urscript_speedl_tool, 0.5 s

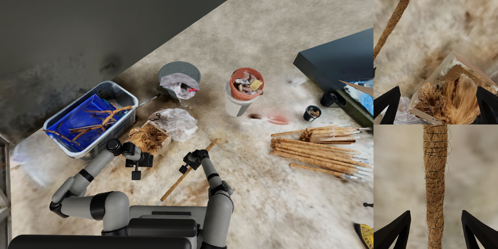R 68 1343 573, 1 100 0, -76 1 65, 58. L -212 1088 462, 1 100 2, -100 1 0, 89. Camera 1376, 2 83 56, 100 -3 0

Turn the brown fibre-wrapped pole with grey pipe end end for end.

speedl(in_tool([-0.001, 0.001, 0.017, -0.01, -0.01, 0.01]), a=5) # right
rq_move(86) # right
speedl(in_tool([0.000, 0.000, 0.000, 0.00, 0.00, 0.00]), a=5) # left
rq_move(2) # left
